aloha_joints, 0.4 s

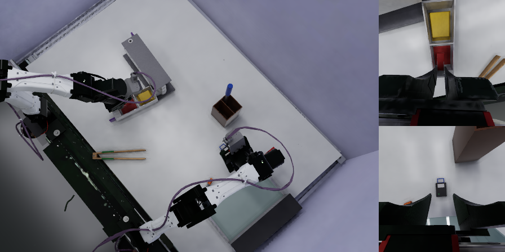R joints -12 134 114 -75 -46 -96, 452 -295 61, 9 71 -70, 99 -11 0, 58. L joints -36 86 55 -33 -7 -18, 260 124 67, 42 -17 -89, -30 -95 3, 18. Camera 199 -348 1356, 15 18 -97, 75 -66 0
[-0.631, 1.495, 0.955, -0.578, -0.120, -0.312, 0.21, -0.204, 2.330, 1.994, -1.309, -0.794, -1.683, 0.67]

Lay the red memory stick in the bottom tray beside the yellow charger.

[-0.662, 1.502, 0.997, -0.587, -0.198, -0.363, 0.05, -0.204, 2.330, 1.994, -1.309, -0.794, -1.683, 0.68]
